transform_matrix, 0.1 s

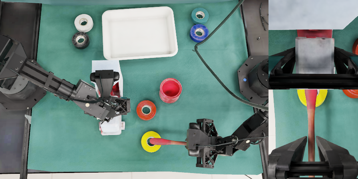R -239 -149 79, 6 52 -85, 100 -9 2, 13. L -97 122 63, 31 1 -95, 2 -100 0, 65. Camera -310 29 996, 28 0 -96, -1 -100 -1
right matrix: 0.067 0.996 0.062 -0.239 0.851 -0.090 0.517 -0.149 0.520 0.018 -0.854 0.079; gripper: 0.013
left matrix: 0.951 0.021 0.309 -0.097 0.020 -1.000 0.006 0.122 0.309 0.001 -0.951 0.063; gripper: 0.065

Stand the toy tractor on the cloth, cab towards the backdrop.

right gripper: 0.000
left matrix: 0.948 0.022 0.318 -0.095 0.019 -1.000 0.012 0.123 0.318 -0.005 -0.948 0.062; gripper: 0.023
